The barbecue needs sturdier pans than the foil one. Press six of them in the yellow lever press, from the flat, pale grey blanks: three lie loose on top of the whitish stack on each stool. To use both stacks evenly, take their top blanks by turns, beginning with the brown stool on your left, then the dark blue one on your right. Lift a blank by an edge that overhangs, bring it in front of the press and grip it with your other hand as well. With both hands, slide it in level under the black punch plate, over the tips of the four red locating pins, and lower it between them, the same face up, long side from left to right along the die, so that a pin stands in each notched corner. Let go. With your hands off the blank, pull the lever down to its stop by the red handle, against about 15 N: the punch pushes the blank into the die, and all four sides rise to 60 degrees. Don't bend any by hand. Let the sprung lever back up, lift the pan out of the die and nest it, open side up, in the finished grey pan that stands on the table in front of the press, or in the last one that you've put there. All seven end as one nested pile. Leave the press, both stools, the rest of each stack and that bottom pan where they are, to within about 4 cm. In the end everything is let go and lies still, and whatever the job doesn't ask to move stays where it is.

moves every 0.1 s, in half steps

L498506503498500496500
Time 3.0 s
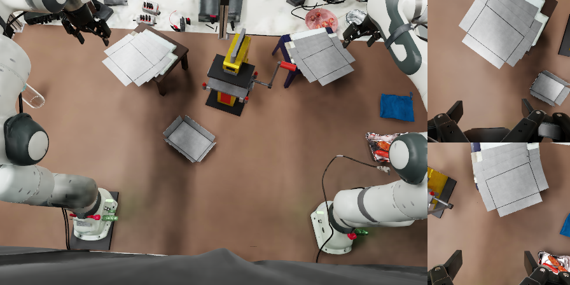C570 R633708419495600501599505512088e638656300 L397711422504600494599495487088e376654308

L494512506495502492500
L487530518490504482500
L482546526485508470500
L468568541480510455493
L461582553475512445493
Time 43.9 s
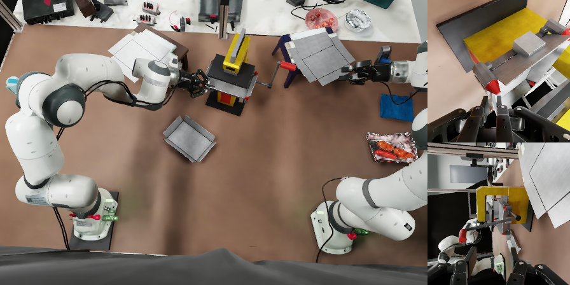C570 R639748418404527510526596494052e663669317 L504778418587549504530442576013e390674346

R662566603502462497500 L499502502497500501489
R655562596505466499500 L499500502497500501495
R634550588509474501500 L500500500497500501491
R618538580510478499500 L498498499497500501495
R590522568512484500500 L499498497497500501495
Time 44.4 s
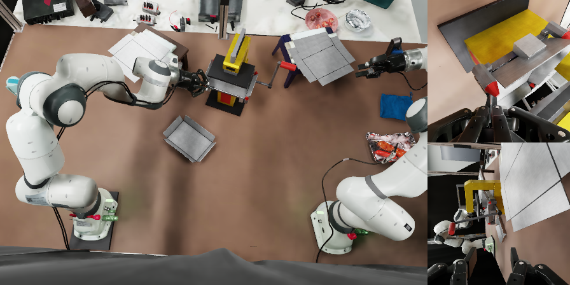C570 R663758429405530493530595498052e680694335 L504778419586550503529444577003e390674346

R567516552509488501500
R540514538508492502500 L500488496499502497500
R520512529508496502500 L500478496
R510510522508498502500 L500462496
R502506520507498504500 L500446496498502496497
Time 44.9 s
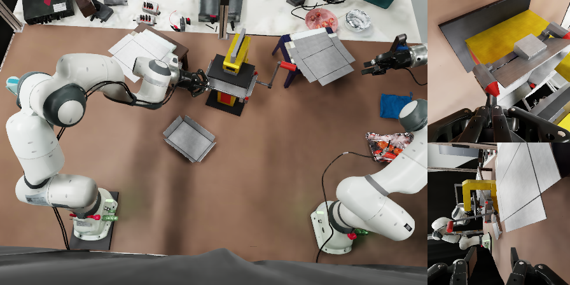C570 R669759432405531490531595500052e684707340 L504778419586551503530445578003e390674346

R500502516507498504500 L502438497497502498497
R498504515505498503500 L501432498
R498504515505498503500 L501440498
R500502512 L499452497
R502500508 L500462496
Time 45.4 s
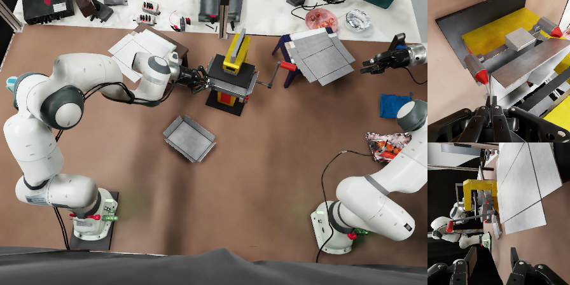C570 R669760434405530489530595502052e684710341 L504773420586551503530446579003e390672344

R502498504 L500470493
R502496501 L500472493
R500494500 L500474493
R498494499 L499476495
R499496497 L496482495
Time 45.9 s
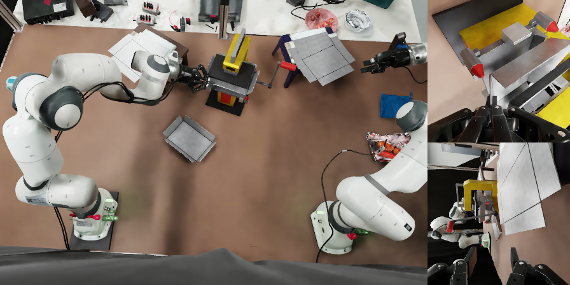C570 R669760435405530489530595503052e684712342 L505770419587550502530446578003e389671343

L496490495
L496498495
L496504495
L495506497
L497504498
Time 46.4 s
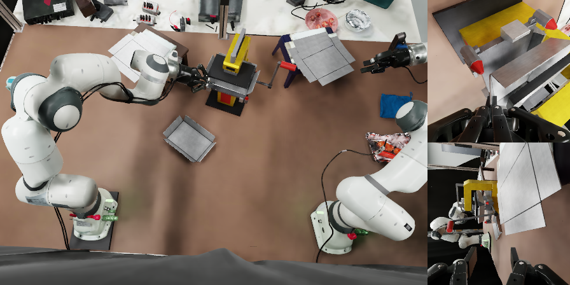C570 R669760435405530489530595503052e684712342 L505769419587550501530446578003e389670342

hold
hold
hold
hold
hold
hold
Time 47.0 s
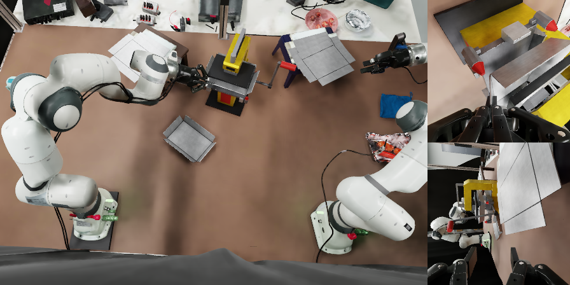C570 R669760434405529489529596503052e684712341 L504769419587550501530446579003e389670342

hold
hold
hold
hold
R498502503
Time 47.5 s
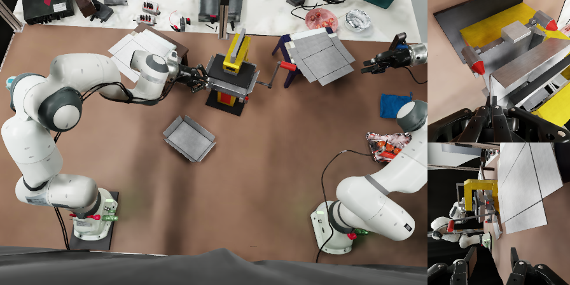C570 R669760434405529489529596502052e684711341 L504769419587550501530446579003e389670342

R500502504
R500502504
R500502504
R500502504
R496510502501500503500 L496502491
R493518503500500507500 L492502481
R485542498499498518500 L480500453
R477566495498494527500 L468500429
R469588493499490537500 L457498401
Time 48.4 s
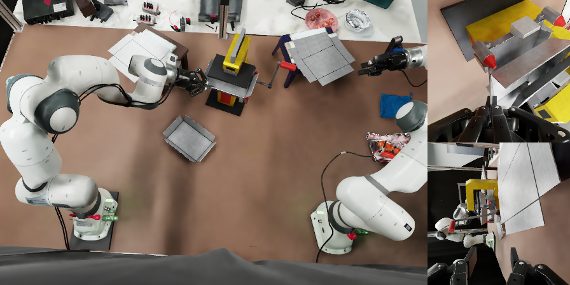C570 R667764433403523488523597500052e684715342 L503770413587549502529446579003e388668338

R466600491498488543500 L448496385
R472590497500490539500 L442494376
R479578499501492533500 L437492371504500505497
R480552509503496523500 L434492374504502505497
R477530519502500513500 L434492376504502505497
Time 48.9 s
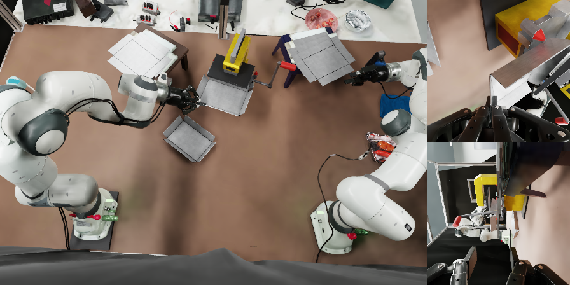C570 R660779432401501484501600500052e685736345 L494770391587549501529446579003e387659322

R473510526501504505500 L427504393501506505497
R468500530500504500500 L421514410501510505497
R469498533499506497500 L406534432500516504497
R469500528499506497500 L395548446496522502497
R479500520498506499485 L386564452493528503497
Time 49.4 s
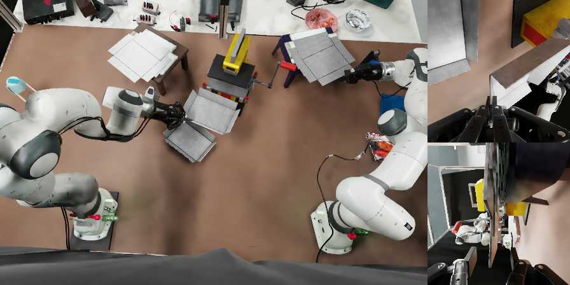C570 R655779437401499487499600500051e683738346 L478777376585552495537447576003e386655309

R487500511498504499485 L384572456493530503497
R492500505500502500476 L392572458492530502497
R495502504501502498485 L404570458492530502497
R498502503501502498477 L424562464490528501497
R498502503501502498484 L439554470493524500497
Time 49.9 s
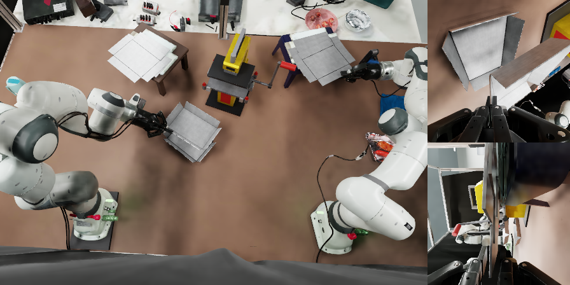C570 R654779438401499488499600499017e683736347 L457789368582554481550451572003e382656315

R496502502501502498484 L460538481494520499497
R497502501501500498493 L474528485494516499497
R498502499500500500488 L489516491497512498497
R499502497500500500494 L498508496497510498497
R501500498500500500494 L500504500497508498497
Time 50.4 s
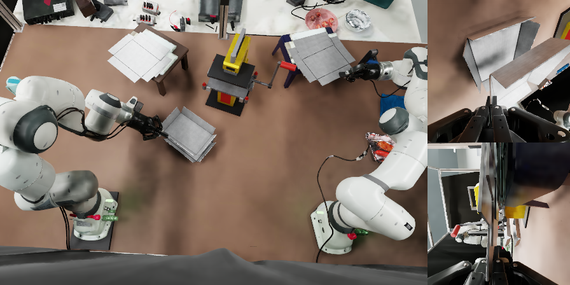C570 R653780438401499488500600500003e683735347 L453793366581554476553452570003e379657320

L500502500497508498497
L501502503498508499497
L501502503498508499497
L502502504498506499497
L504502505
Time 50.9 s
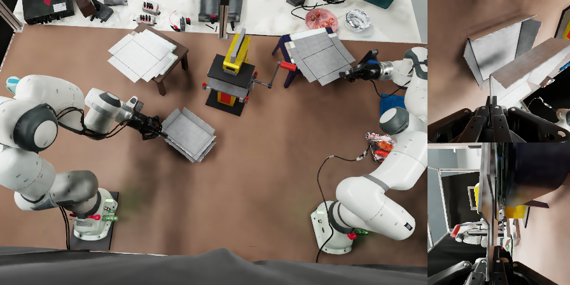C570 R653780438401500488500600500003e683734346 L452794366580554473555452568003e379658321

L505502503
L504500500
hold
hold
hold
hold
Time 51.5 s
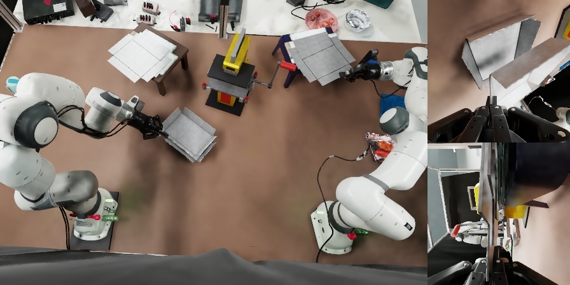C570 R653780438401500489500600500003e683734346 L453794366580553472555452568003e379658323

hold
hold
hold
hold
L497508501
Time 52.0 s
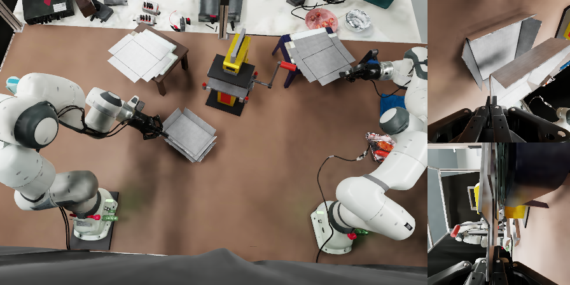C570 R653780438401500489500600500003e683734346 L453794366580553472555452568003e379658323

L498516499
R499490497502500501497 L497538498499500502497
R500480496 L498560496498500503497
R501462487504500505497 L498570496
R500446481506500506497 L500572500
R489448461508500507497 L502566504
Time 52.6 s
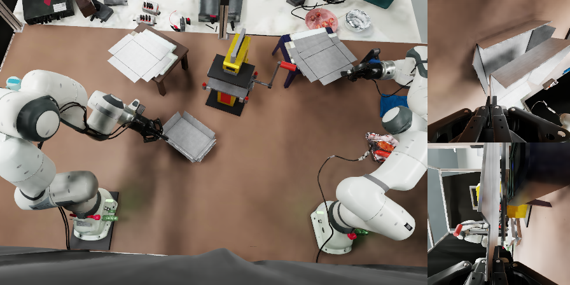C570 R654776437401499488499600500003e684729345 L452800364579554471556455570003e378661329

R478454443508502507497 L503562507
R457470409506504506497 L503554507
R440482382502506504497 L503548507
R422488350502508501497 L503538507
R403496320499508502497 L504530505
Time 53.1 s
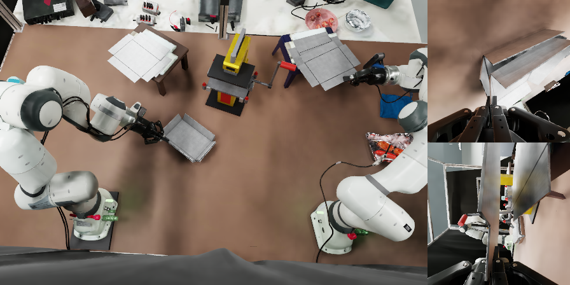C570 R652769425400500490499600507003e684708339 L452807365580553471555456570003e377664336

R383508292493508503497 L504524505506502501514
R363524263487508506497 L504520505506502501511
R344538243480506509497 L502518504506502501511
R334546229478506513497 L501518503
R321544231478506513497 L494512494
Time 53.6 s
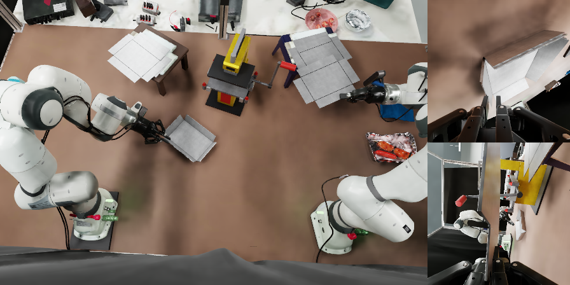C570 R640767397400501496501599510003e677682326 L453807365579554471556454569014e377665337

R317536242482506510497 L489502487
R311522274487508506497 L481484477
R315506314495510501497 L473468467
R318494367500512496497 L473446467494498506500
R318490402505510491497 L477426472490498508500
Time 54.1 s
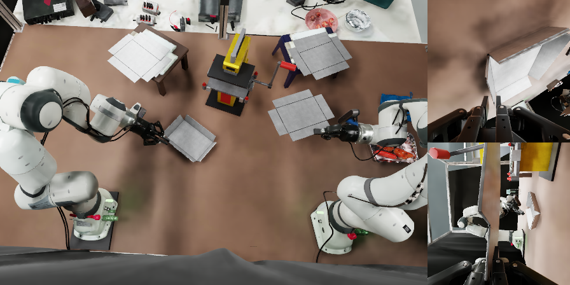C570 R608772361400492503492600500003e665667315 L452806363579554470557455569014e377663333

R311492430506508490497 L488416477492496509500
R306494446507506488497 L496414476497498510500
R303496463507504488497 L516416470510498503500
R305498471508502491497 L532418466522496499500
R305498478508502491497 L559408463538494490514
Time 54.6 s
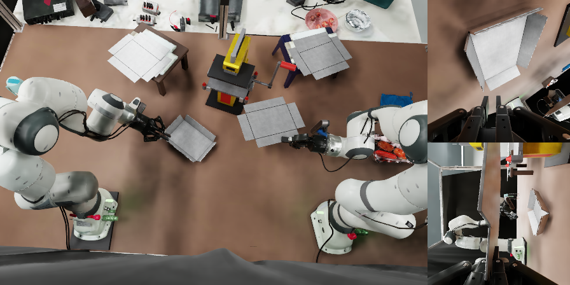C570 R572772353401495511495600500003e647660310 L456792363580555474555451567015e381657316

R305496483509502493497 L578398460551494484514
R312494490508504495497 L593382458566494479532
R317492495508506498497 L597372458574492477523
R336490509508512498497 L593374462579492478523
R348488520507516500497 L583380466578490479515
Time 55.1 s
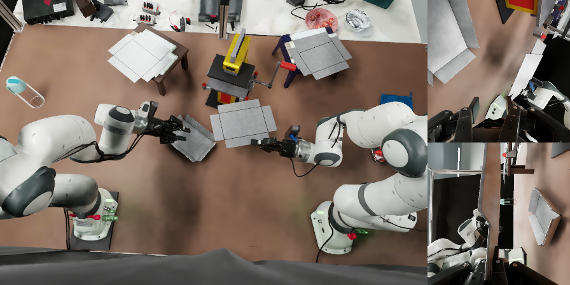C570 R542773351402499520499600501003e634660310 L480769358589545498541420542048e386654286

R356488537506522501497 L568398476571490482507
R358488550507528504497 L557412483563490484500e481530376
R369490552506528506497 L541434490551490489500e484524414
R375492548503528507497 L531450495541490490500
R396494540501520505497 L521468501529492494500
